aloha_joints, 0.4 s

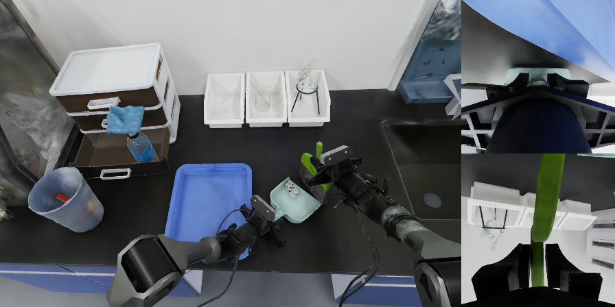R joints 7 102 -54 -43 -25 31, 472 -172 159, 83 40 -39, -45 89 -5, 16. L joints -47 115 -50 -7 -26 3, 337 -45 39, 61 -56 -56, 68 74 0, 26. Camera -8 -4 852, 58 11 -81, 7 -99 -9
[-0.815, 2.009, -0.879, -0.114, -0.453, 0.046, 0.31, 0.126, 1.786, -0.939, -0.759, -0.439, 0.539, 0.19]

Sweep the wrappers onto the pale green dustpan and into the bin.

[-0.815, 2.009, -0.879, -0.114, -0.453, 0.046, 0.00, 0.121, 1.773, -0.970, -0.760, -0.480, 0.524, 0.12]
